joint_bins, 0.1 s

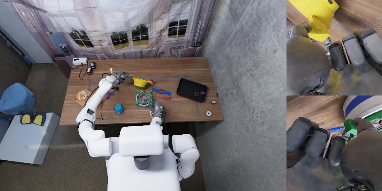R joints -85 -8 -31 -129 -58 -51 -7, 424 -90 90, 44 38 -82, -67 74 -1, 13, tips -45 -155 228, -45 -175 229, -17 -148 130, 6 -146 128, 25 -145 122. L joints 16 35 42 -89 -28 50 -7, 667 77 165, -10 -80 -59, 65 40 -65, 38, tips -81 142 219, -82 191 220, -37 148 124, -17 150 123, 3 155 118. Camera -130 -5 1335, 46 -2 -89, -5 -100 -1

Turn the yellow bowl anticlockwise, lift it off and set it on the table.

128 128 128 128 128 128 128 0 128 128 128 128 128 128 128 128 128 128 128 128 128 128 128 134 131 128 123 133 118 134 0 128 128 128 128 128 128 128 128 128 128 128 128 128 128 128
